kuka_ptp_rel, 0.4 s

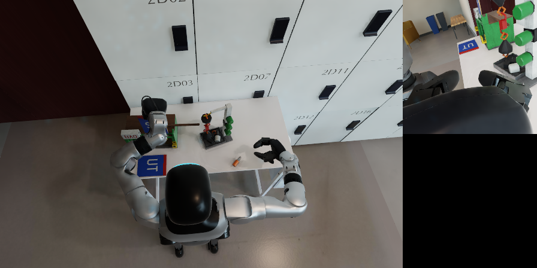R joints 2 -80 18 16 64 5 26, 264 -269 140, 9 98 -20, 95 -14 -27, 26, tips -15 68 127, -16 102 124, -50 44 58. L joints -85 44 -67 -2 48 58 -67, 375 120 270, 2 17 -99, 99 -12 0, 4, tips 6 79 119, 8 89 125, 46 41 54. Camera -126 -34 1085, 46 -1 -89, -7 -100 -2

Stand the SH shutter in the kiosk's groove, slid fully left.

R: PTP_REL {A1 -0.09, A2 0.12, A3 -0.21, A4 0.48, A5 -0.39, A6 -0.68, A7 -0.35}
R: GRIP(33.1)
L: PTP_REL {A1 0.26, A2 -2.28, A3 -2.15, A4 2.67, A5 1.21, A6 2.59, A7 -1.36}
L: GRIP(0.0)
